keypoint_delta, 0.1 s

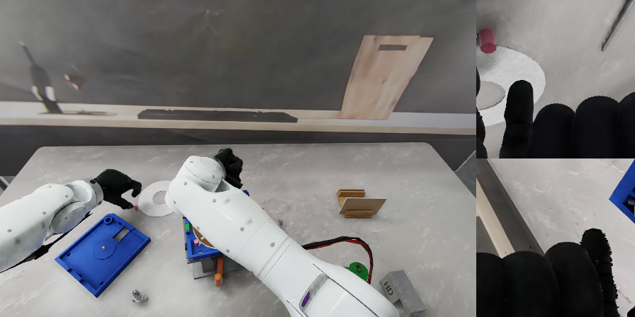R -2 549 456, 33 94 -5, -12 0 -99, 30, tips 0 -129 185, 11 -163 189, 2 -129 114, 45 -151 89, 21 -128 75. L -330 661 491, 26 97 0, 1 0 100, 29, tips -25 141 205, -23 170 193, -16 130 115, -2 131 104, 11 127 97. Camera 711, 0 70 72, 100 -1 0

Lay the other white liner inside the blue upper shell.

R500500500501500505500500496t500500500i500500500 L501517499501500504500500495t500500500i500500500l500500500
